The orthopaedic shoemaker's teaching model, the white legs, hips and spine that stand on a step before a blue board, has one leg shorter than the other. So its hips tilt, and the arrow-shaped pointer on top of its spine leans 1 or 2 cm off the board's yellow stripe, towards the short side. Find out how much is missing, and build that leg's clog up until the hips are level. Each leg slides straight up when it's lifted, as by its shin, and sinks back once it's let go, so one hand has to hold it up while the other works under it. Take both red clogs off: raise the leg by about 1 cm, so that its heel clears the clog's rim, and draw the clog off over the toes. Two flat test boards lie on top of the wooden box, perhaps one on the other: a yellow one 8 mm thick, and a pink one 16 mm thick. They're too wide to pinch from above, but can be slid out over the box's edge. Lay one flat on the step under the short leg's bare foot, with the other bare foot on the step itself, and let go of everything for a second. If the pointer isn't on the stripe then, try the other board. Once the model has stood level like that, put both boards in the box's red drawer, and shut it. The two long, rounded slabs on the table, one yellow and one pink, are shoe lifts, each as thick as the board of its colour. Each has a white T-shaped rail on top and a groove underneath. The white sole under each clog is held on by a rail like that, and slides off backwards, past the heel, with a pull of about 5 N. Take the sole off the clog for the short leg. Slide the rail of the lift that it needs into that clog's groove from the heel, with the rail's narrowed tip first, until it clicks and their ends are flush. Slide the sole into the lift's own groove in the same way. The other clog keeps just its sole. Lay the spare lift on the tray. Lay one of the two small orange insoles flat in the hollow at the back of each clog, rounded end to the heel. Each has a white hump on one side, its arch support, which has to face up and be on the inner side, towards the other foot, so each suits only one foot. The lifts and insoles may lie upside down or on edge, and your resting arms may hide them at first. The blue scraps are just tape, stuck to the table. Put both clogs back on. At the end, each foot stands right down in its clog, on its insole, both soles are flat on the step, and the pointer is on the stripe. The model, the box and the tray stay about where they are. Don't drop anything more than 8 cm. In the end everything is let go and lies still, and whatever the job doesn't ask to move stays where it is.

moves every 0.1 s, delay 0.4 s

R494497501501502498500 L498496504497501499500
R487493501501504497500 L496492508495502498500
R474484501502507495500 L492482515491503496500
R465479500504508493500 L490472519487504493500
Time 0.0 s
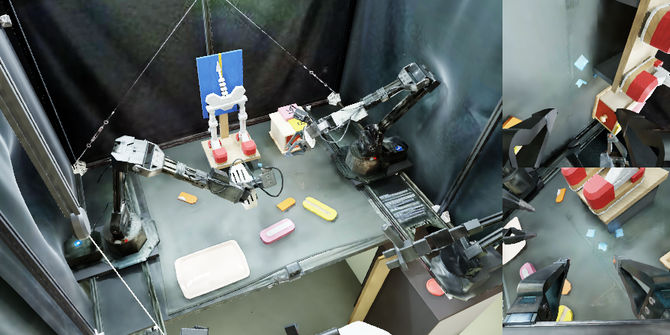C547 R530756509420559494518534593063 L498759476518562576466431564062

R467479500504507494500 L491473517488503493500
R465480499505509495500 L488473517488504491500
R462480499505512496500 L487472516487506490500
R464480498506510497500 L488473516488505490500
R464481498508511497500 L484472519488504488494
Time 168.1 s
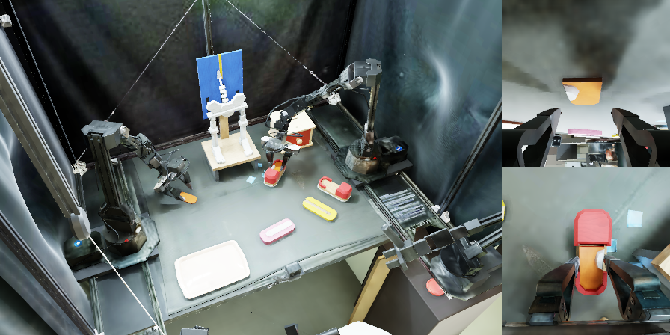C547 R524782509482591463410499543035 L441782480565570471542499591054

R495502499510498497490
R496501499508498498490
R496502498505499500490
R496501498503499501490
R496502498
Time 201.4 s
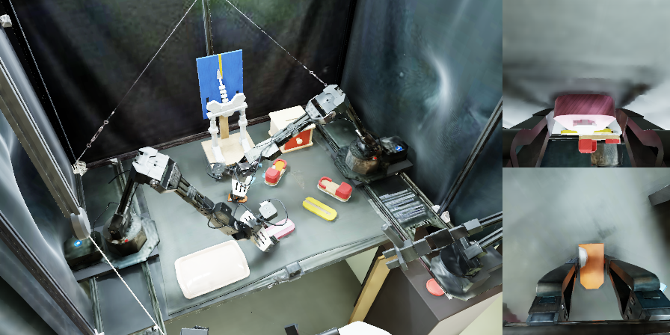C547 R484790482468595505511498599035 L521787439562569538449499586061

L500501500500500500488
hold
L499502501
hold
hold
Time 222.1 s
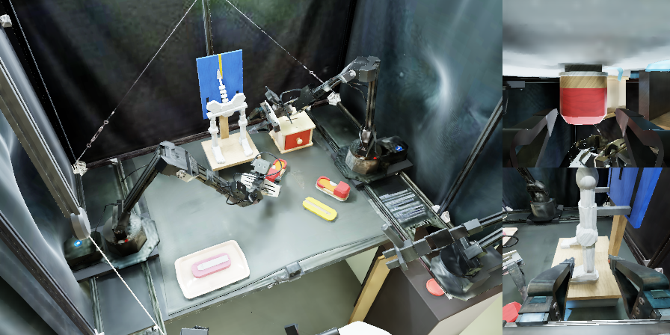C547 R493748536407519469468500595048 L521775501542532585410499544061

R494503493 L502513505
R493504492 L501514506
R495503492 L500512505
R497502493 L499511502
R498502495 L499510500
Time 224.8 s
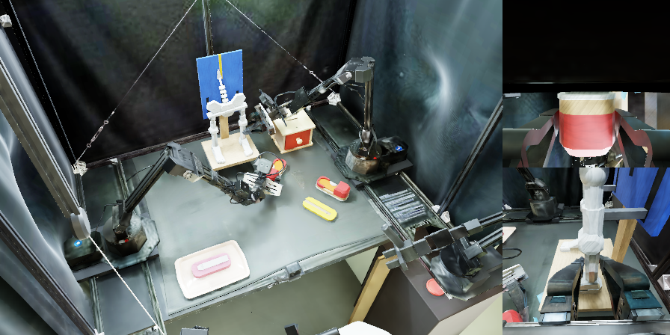C547 R488749533408520468467499594020 L523780506541533585410498544050

R501474499 L499450483501480495490
R501482499 L498457480501480496490
R501487499 L496463478501479496490
R500490499 L493474475501480496490
R500490499 L489487475501479498490
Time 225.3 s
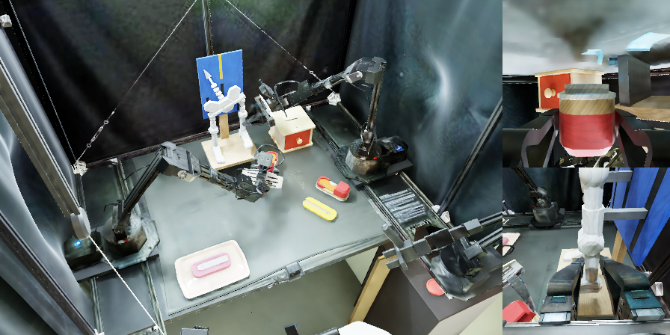C547 R488738533408521468467499594020 L517769505520534592403495523050

R501490499 L486499475500479499490
R501491499 L485504476500480500490
R501492499 L492504482500487499490
R500495499 L494502483500489499490
R501497499 L494499485500489498490
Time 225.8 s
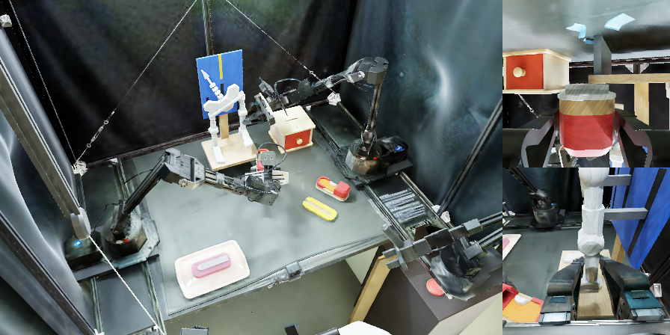C547 R488736533408521468467499594020 L512759497490532594401498490050

R500496499 L496497488501492498490
R500496499 L500492492501496498490
R501497499 L503489496
R500498499 L504486499500499498490
R500498499 L504486499
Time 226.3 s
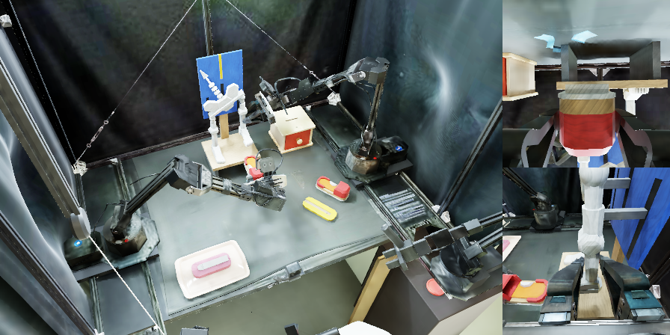C547 R488735533407520468467499594020 L505761491468532589406497467050

L504486500
L505486500
L504483502
L505483502
L504482503501500497490
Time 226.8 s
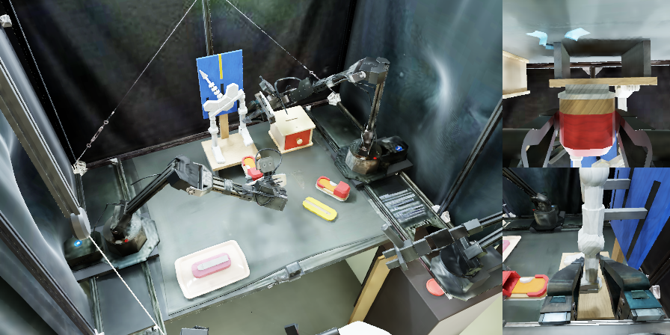C547 R488735533407520468467499594020 L504760490464532588407497463050

L505483502501500496490
L504484502501500496490
L504485503501501497490
L504485502501501497490
L503486503501501497490
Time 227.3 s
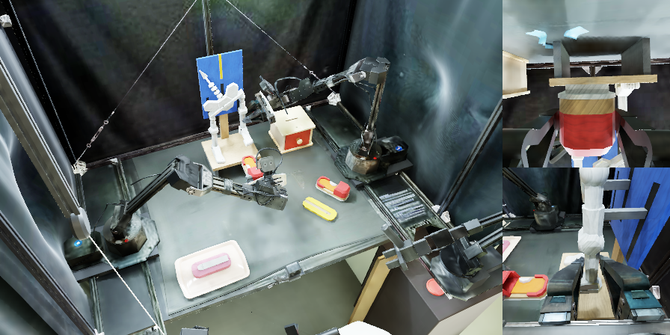C547 R488734533407520468467499594020 L504759490464532588407496463050

L504487502501500497490
L503492501
L501496501
L500497501
L500499500
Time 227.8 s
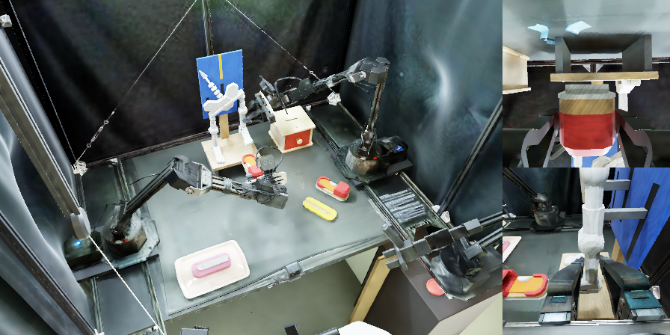C547 R488734533407519468467499594020 L505757490465532588407498464050

hold
hold
hold
L500500502
L499500504
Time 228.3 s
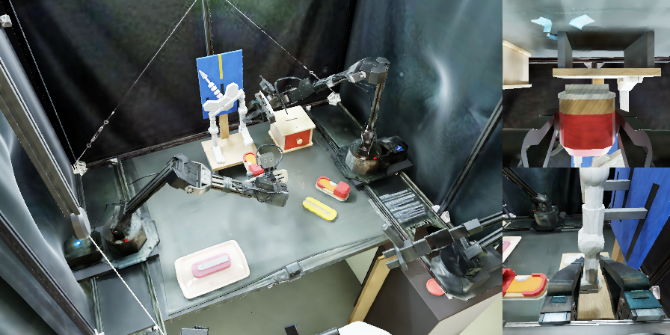C547 R488734533407519468467499594020 L505755490465532588407499463050

L499501506
L499501508
L500501507
L500502507
L500502508
L500502507
L500502507
L500502507
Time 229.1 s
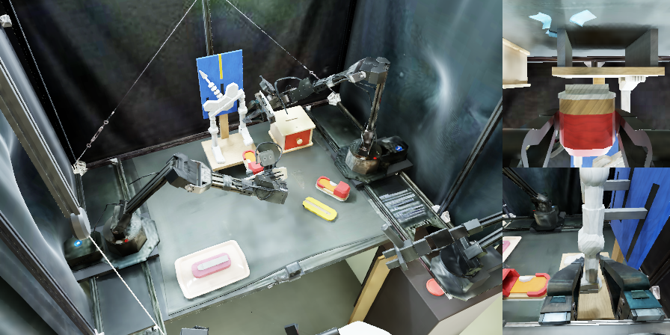C547 R488734533407519468467499594020 L505755493465532588407499463050

L500502507
L500503507
L500503508
L500502507
L500504507
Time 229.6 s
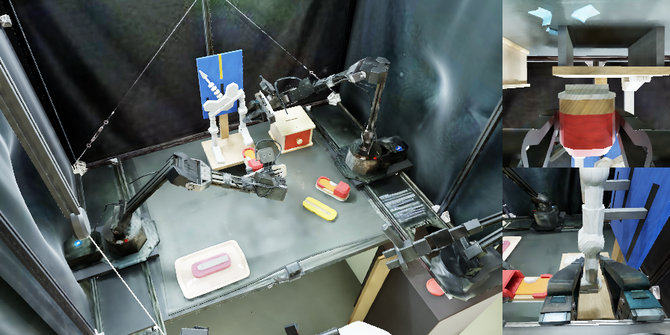C547 R488734533407519468467499594020 L504755497465532588407499463050

L501504508
L501503507
L500505508
L499505508
L500505507
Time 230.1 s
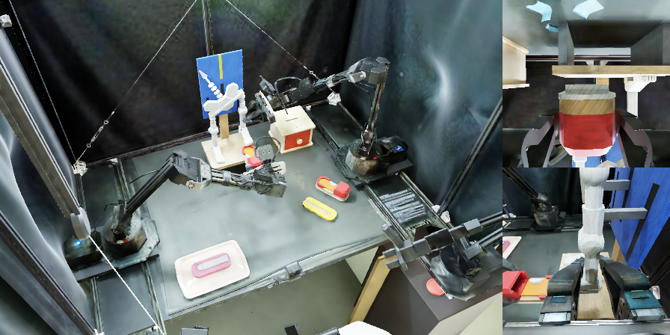C547 R488734533407519468467499594020 L504755500465532588407499463050

L500505507
L500505507
L500505507
L501506507
L500506508
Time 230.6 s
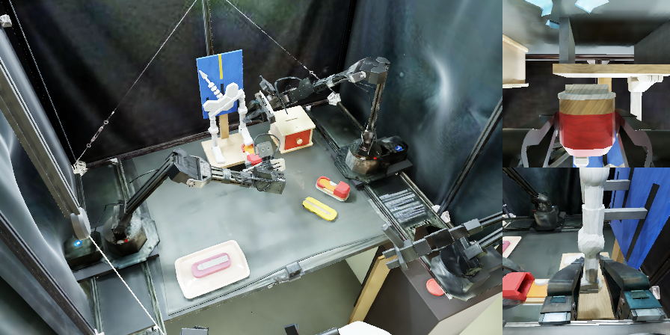C547 R488734533407519468467499594020 L504755503465532588407500463050

L501506507
L500508507
L500508508
L500508507
L499509507
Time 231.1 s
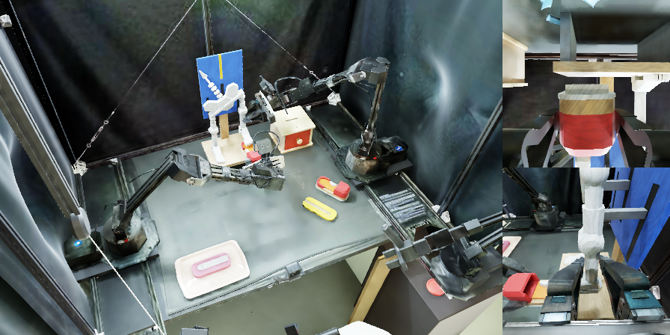C547 R488734533407519468467499594020 L503755507465532588407500463050

L499510507
L499510506
L498512506
L498513506
L498514505
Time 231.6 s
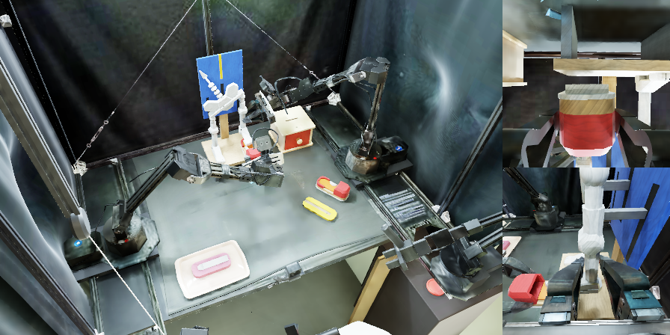C547 R488734533407519468467499594020 L503755510465532588407501463050

L498514504
L498516503
L498516501498501502490
L498516500499501503490
L498514499499501503490
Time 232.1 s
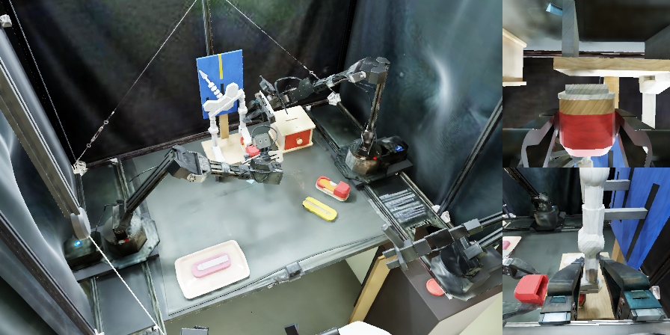C547 R488734533407519468467499594020 L502755513465532588407502463050

L498513499
L497514498
L498512499
L499510499
L499508499
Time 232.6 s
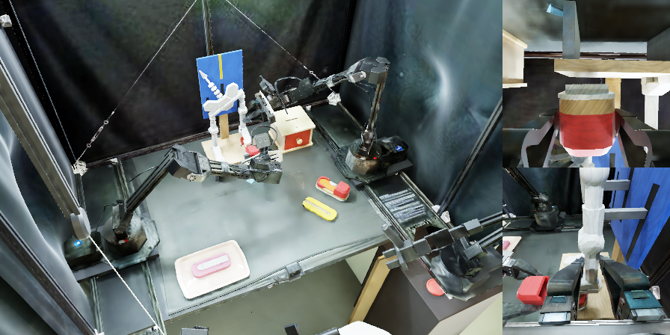C547 R488734533407519468467499594020 L502755514466533588407501464050

L500506499
L500503499
hold
hold
hold
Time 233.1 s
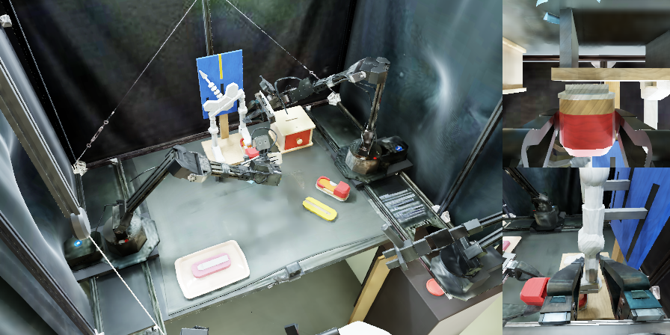C547 R488734533407519468467499594020 L502758514466532588407500464050

R501503499
R501506500 L499501499
R502513500
R502519500 L499500499
R503521500500500499514 L500500500
R504521500500500498510 L499499500
R509515502499500498522
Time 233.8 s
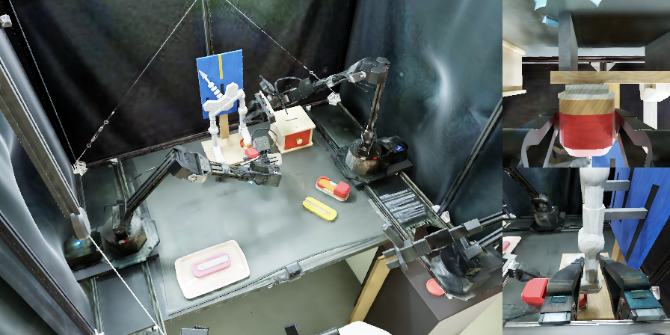C547 R488734533407519468467498594020 L502759513466532588407499464050

R514512509498501497514
R518509513499502497508
R519506516500503497500
R518506516499503497500
R515506515499503497500
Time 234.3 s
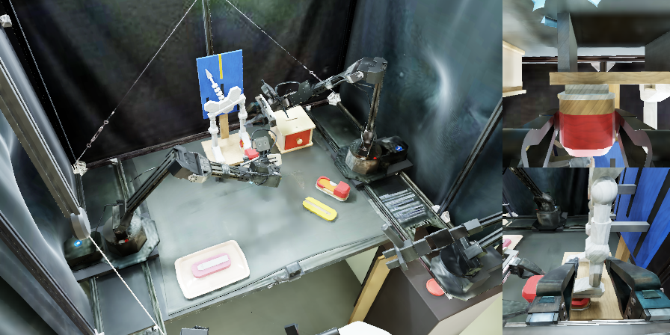C547 R489737531408517465464497593039 L501759514466532588407499464050

R513506515499503498500
R510508513499503498500
R510507514499504497500
R511507514499504497500
R512508515499504497500
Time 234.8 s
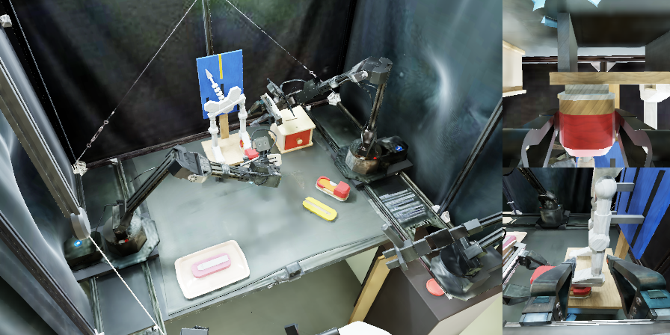C547 R495736533408517464463497593043 L501759513466532589406499465050

R510508513499503497500
R507508512498503497500
R505508511498504498500
R504509511498504498500
R504509511499504498500
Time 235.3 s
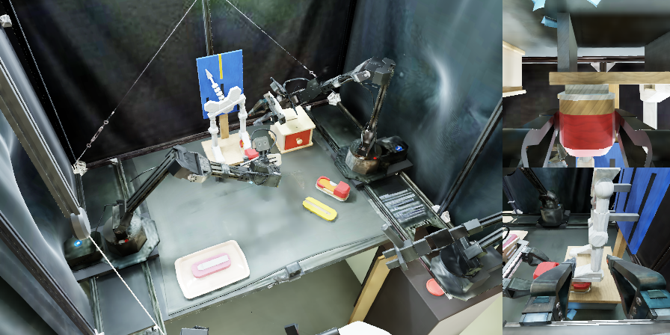C547 R497736534408518465463496593043 L501759513466532588407499464050

R504508511499503498500
R503507509499503498500
R502507505
R500504503
R500503501
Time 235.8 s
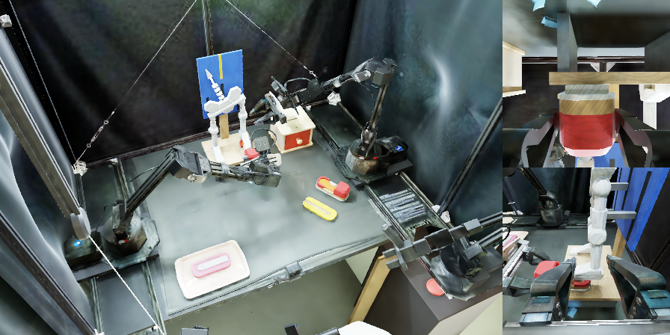C547 R498736535408517465464498593043 L501759513466532588407499464050

R500502501
R500502501
hold
hold
hold
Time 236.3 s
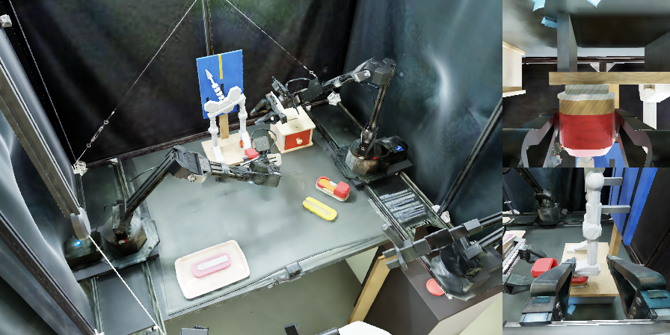C547 R499737536407518467466499594043 L501759513466532588407499464050

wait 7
L499500502
L497500504500499500490
L495501507
L495501509
L494500510
L494500512
L492500515
L491501516
L491501517
L491501518
L491500517
L491500517
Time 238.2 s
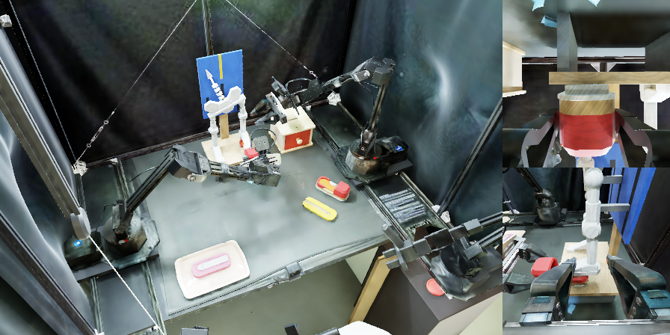C547 R499738537407519467466499594044 L501759514466533588406499465050

L491500518
L491501517
L491501517
L491501517
L491502517
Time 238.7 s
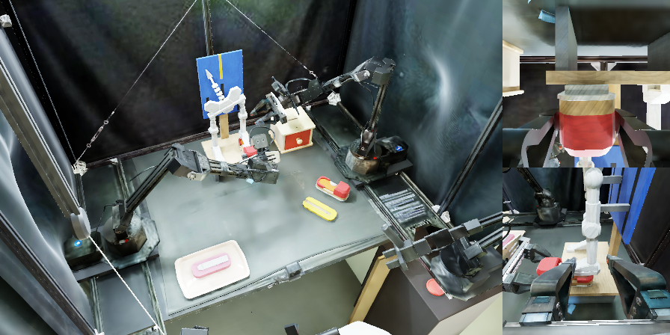C547 R499738537407519467466499594044 L500759517466533588407500465050

L492502518
L493502515
L493502512
L495502510
L496502509
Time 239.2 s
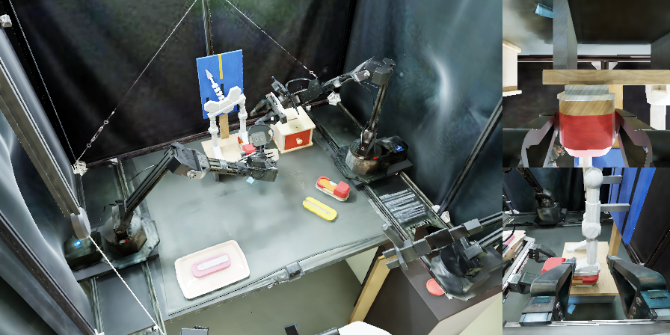C547 R499738537407519467466499594044 L499759520466532588407500465050

L495502509
L495502509
L495502508
L497501505
L499502502
L499501502
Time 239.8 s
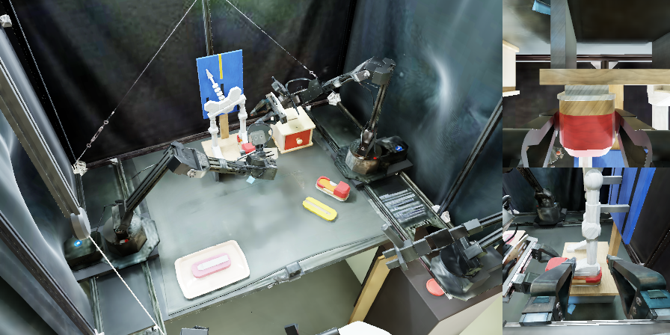C547 R499738537407519467466499594044 L498759522466532588407500464050

L500502501
hold
hold
hold
hold
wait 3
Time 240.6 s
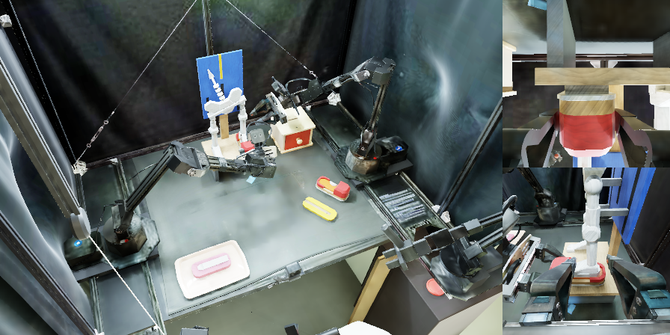C547 R499738537407519467466499594044 L498759523465532588407499464050

R503503497501500497500
R507506494501500494500
R515511487502500489500 L500501500500501500514
R522516480502499484500 L499500500500501500508
R527522475503499481500 L499501499500500500511
R529525474504499480500 L501500496
R522518479504498486500 L504500494
R522519480504499487506 L506498491
R526522479503500485506 L507497489
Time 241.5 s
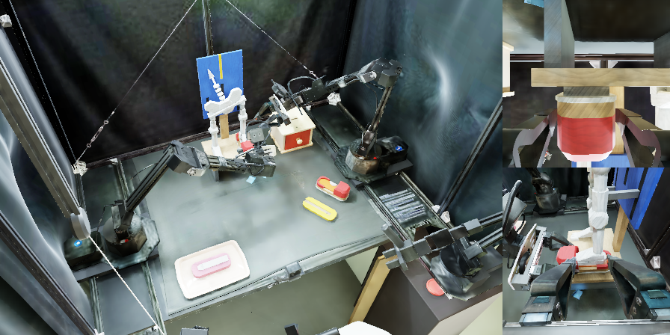C547 R504743534411533468468504595044 L497759525465532588407499463059

R523520480503499487500 L506497490
R523521479504499487500 L507493486
R527524478504500485500 L508489482
R526523479504499486500 L509487481
R526523478504499487500 L511485480
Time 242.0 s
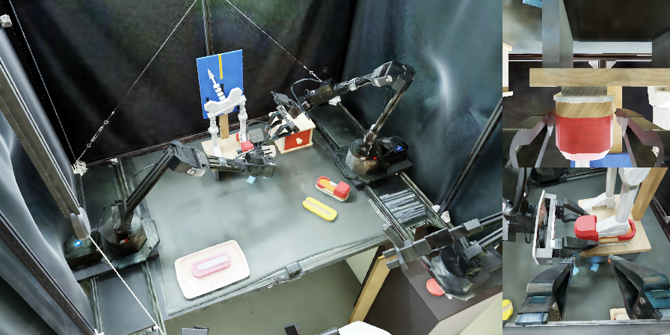C547 R515752525422555470470509595049 L497759524464532588407499463062

R528525478504500486500 L511481481
R529526477504499486500 L511478482
R530527476504499487506 L510479485
R530527477504500487506 L509481488500501497500
R530527477504500488500 L508483491500501497500
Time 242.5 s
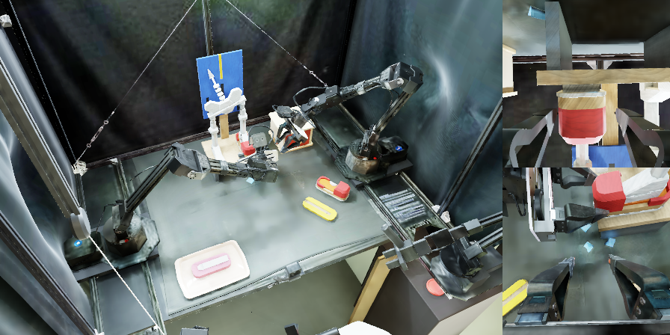C547 R526761517435571473474513596049 L498758517464532588407497463062

R521519485504499492500 L507484494501501497500
R520518484504499493500 L506484495501501497500
R524521481503501491500 L505486497500501497500
R528524475503501490500 L505486497500501497500
R521517483503499494500 L505486497501501496500
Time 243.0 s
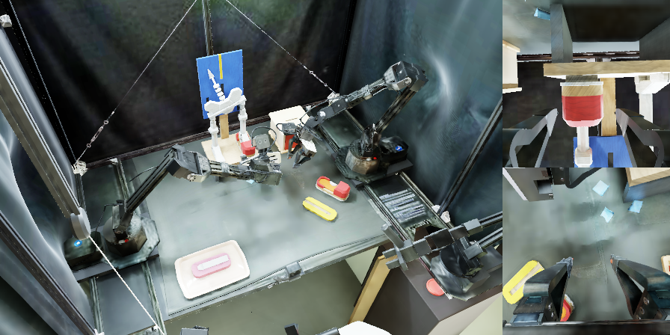C547 R538772507451584477480515597055 L500756513463532587407496463062

R519514481503500495505 L505486497501501496500
R520514476502504494505 L504489497500501497500
R520513474502501494500 L503494499
R513504471503502496500 L501498500
R508496469502506497500
